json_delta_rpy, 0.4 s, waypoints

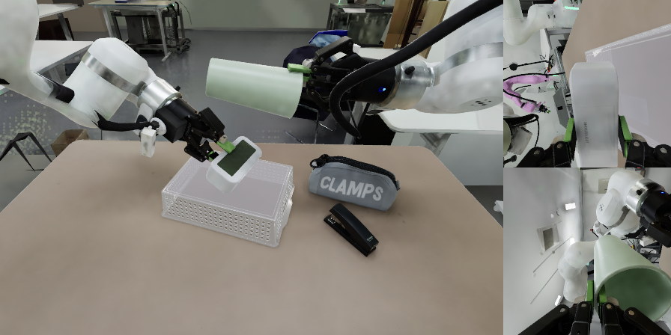R 483 -66 334, -2 99 11, -2 11 -99, 4. L 499 64 137, -43 -77 -47, 23 41 -88, 48. Camera 20 10 484, 78 -1 -62, 0 -100 2

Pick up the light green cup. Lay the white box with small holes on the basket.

{"right": {"position": {"x": 4.0, "y": 4.0, "z": 2.0}, "rotation": {"roll": 1.5, "pitch": -1.0, "yaw": 0.0}, "grip": 0.00}, "left": {"position": {"x": 0.0, "y": 0.0, "z": -14.0}, "rotation": {"roll": 0.2, "pitch": 0.2, "yaw": 0.1}, "grip": 0.09}}
